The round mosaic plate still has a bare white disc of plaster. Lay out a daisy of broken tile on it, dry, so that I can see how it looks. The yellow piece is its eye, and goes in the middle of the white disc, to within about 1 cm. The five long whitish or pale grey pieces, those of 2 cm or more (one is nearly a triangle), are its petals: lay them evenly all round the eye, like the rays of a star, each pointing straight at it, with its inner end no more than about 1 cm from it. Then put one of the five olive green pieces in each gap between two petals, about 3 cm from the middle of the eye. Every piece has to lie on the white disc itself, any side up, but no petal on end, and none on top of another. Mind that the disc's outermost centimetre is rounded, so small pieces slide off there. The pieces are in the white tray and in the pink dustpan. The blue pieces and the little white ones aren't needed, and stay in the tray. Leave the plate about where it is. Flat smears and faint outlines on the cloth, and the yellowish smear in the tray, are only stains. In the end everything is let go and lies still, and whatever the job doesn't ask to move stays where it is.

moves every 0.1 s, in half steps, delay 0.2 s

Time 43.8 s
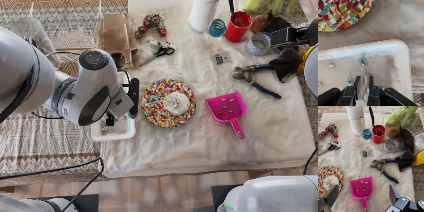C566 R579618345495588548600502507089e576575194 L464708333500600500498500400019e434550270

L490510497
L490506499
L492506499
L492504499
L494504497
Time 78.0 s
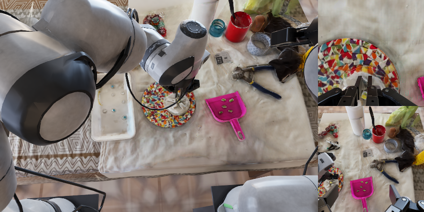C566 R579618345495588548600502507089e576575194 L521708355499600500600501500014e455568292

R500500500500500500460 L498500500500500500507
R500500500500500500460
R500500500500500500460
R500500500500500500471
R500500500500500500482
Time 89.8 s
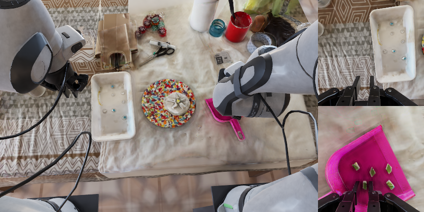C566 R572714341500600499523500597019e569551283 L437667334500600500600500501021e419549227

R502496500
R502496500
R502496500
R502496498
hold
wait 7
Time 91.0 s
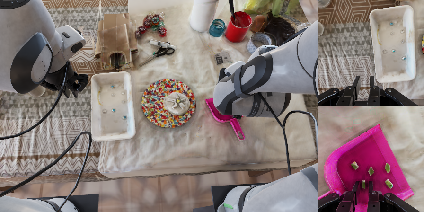C566 R572714341500600500523500597019e569551283 L438667334500600500600500501021e419549227

R500500496
R501500494
R501502494
R500502496
R500500496
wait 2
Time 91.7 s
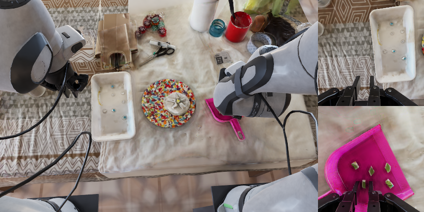C566 R572714341500600500523500597019e569551283 L438667334500600500600500501021e419549227

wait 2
R500500500500500500481
R500500500500500500481
R500500500500500500485
R500500500500500500495
hold
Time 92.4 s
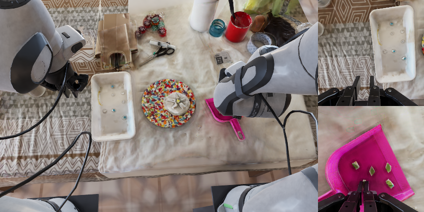C566 R572714341500600500523500597005e570551282 L438667334500600500600500501021e419549227

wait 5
R498488496500500502496
R497476490498502504496
R497468490
R499464492
R499450494
R496442496
R472434499500506502496
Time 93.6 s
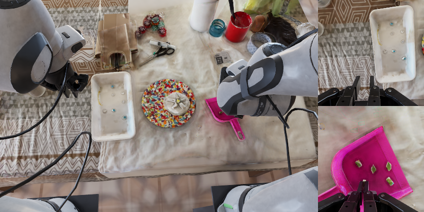C566 R572711340499600499521501598005e572549277 L438667334500600500600500501021e419549227

R445432504502508502496
R419448506502508500496
R403468508500506500496
R399486508
R394498511498506498496
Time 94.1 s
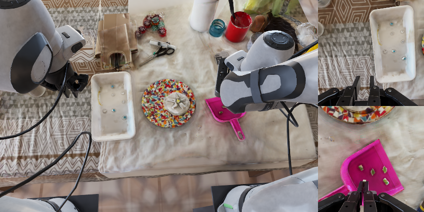C566 R566700341498600500522500598005e576547266 L438667334500600500600500501021e419549227

R392502515496508498496
R393504519496508500496
R391508523496508500496
R393514523494508499496
R399516522494508497496
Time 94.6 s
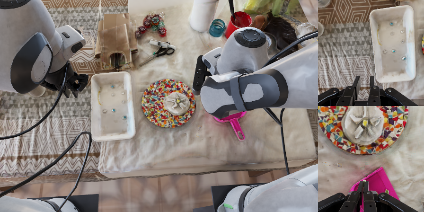C566 R549697342499600502522498598005e573547265 L438667334500600500600500501021e419549227

R405520520494508497496
R418524518494508497496
R434524515494508497496
R453526511494508499496
R465528508494508499496
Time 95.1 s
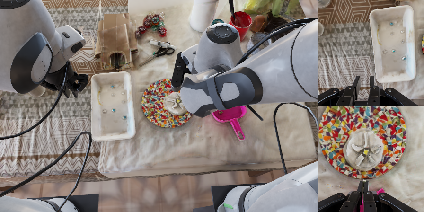C566 R535697345500600503522497597005e568548269 L438667334500600500600500501021e419549227

R473534507494508499496
R475536506494508499496
R473536505496506500496
R473538507498506502496
R473538509498506502496
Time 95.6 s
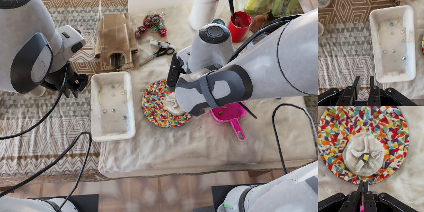C566 R533700345501600501523499597005e566548273 L438667334500600500600500501021e419549227

R473536511500506502496
R473530511500506502496
R473524511
R473520511
R473518511500506502496
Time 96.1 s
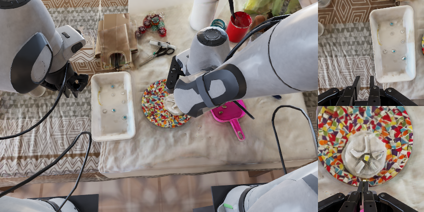C566 R533703345501600500523500597005e564549275 L438667334500600500600500501021e419549227

R473518511500506502496
R477516510
R483520506
R492520503
R498512502
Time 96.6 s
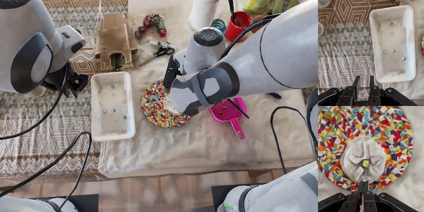C566 R530704346500600500525500597005e562550278 L438667334500600500600500501021e419549227

R502504500
hold
R502494500
R502494500
R504494498
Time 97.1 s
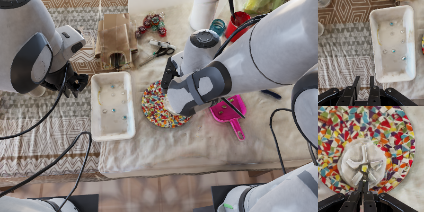C566 R529707346501600499526500597005e560551281 L438667334500600500600500501021e419549227

R504494498
R504494498
R504494498
R504494498
R504494498
R504494498
R504496498
R504496496
R505498494
R505500494
R505500494
R504500496
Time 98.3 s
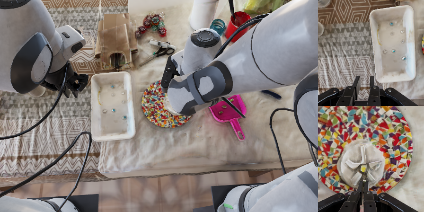C566 R529706347500600500526500597005e560551280 L438667334500600500600500501021e419549227

hold
hold
hold
hold
R500500500500498500514
R500500500500498500513
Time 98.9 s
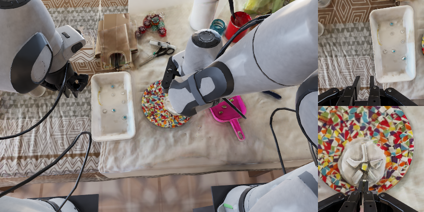C566 R530706346500600500526500596005e561551280 L438667334500600500600500501021e419549227

R500500500500498500511
hold
hold
hold
hold
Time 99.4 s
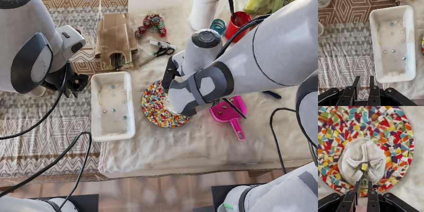C566 R530706346500600500526500596018e561551280 L438667334500600500600500501021e419549227

hold
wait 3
R503488494
R505474486498502500500
R505466486
R505462488
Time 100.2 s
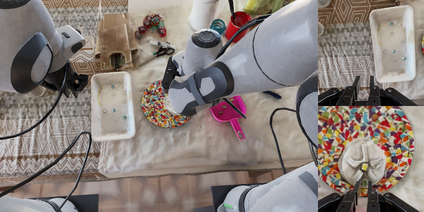C566 R530706346500600500526500597018e561551279 L438667334500600500600500501021e419549227

R524464496
R544468504498500498500
R571478511500498498510
R591486519500498498509
R600492520498498498506
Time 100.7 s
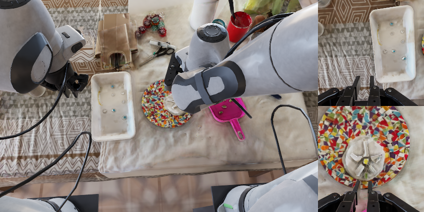C566 R532700346499600500526501597019e565549274 L438667334500600500600500501021e419549227

R575496514
R573500514
R575502516498496498500
R587504519
R569502515
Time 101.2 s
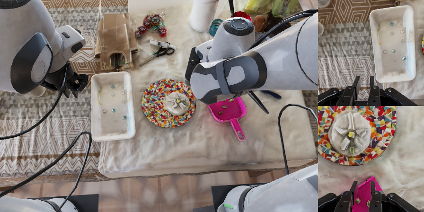C566 R547699349499600500526500597027e569548273 L438667334500600500600500501021e419549227

R567520515500496498495
R559534516500496498495
R555544516
R544554519
R530558517
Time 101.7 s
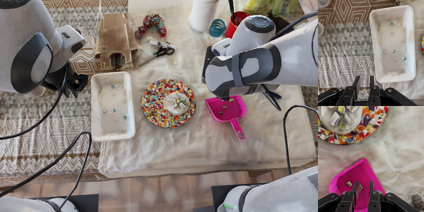C566 R560700351499600499524501597021e571549274 L438667334500600500600500501021e419549227

R518548518
R510544517
R506540519
R502534520
R502534520
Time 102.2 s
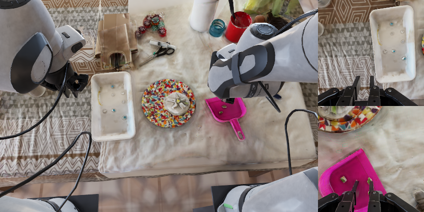C566 R564707351499600499523501597021e570550280 L438667334500600500600500501021e419549227

R500534520
R500532520
R502526522
R502520522
R502516522
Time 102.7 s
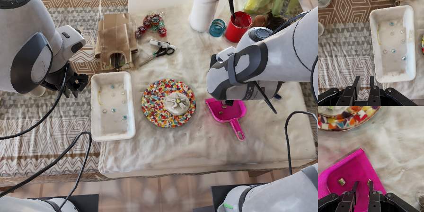C566 R564710351499600499523501597021e568551283 L438667334500600500600500501021e419549227

R502514522
R502514522
R500514518
R501516512
R499516506
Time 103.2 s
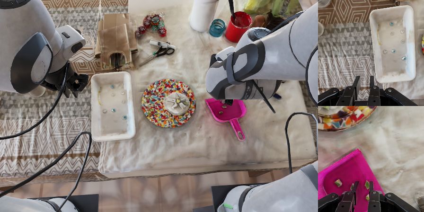C566 R565711352499600500523500597021e568552285 L438667334500600500600500501021e419549227

R500514502
R500512500
R500506500
hold
hold
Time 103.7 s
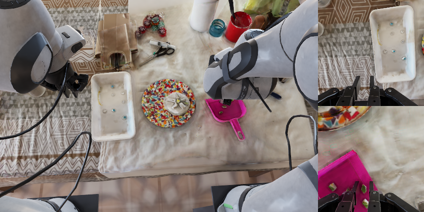C566 R565714354500600500523500597021e566554289 L438667334500600500600500501021e419549227

R500496500
R500496500
R500496498
R500496498
R500496498
R498496498
R498496498
R498496498
R498496498
R500496498
R500496498
R500496498
R500498496
R500498496
R501500494
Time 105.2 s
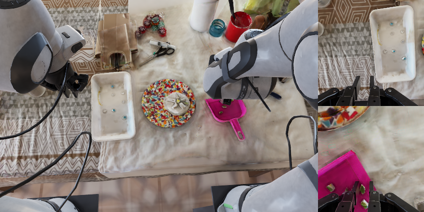C566 R565714354500600500523500597021e566554290 L438667334500600500600500501021e419549227

R501500494
R501500494
hold
hold
hold
hold
